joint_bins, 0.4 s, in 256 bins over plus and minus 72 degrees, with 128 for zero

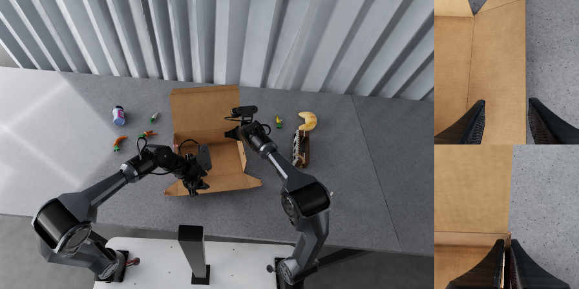R joints 25 109 -85 -17 39 25, 467 -125 88, 61 9 -79, 16 -99 0, 5. L joints -36 92 -67 -32 51 57, 247 2 101, 12 -54 -83, -98 -20 -1, 39. Camera -100 -31 834, 56 -1 -83, 3 -100 3

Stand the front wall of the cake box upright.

128 128 128 128 128 128 0 128 130 135 121 122 138 102
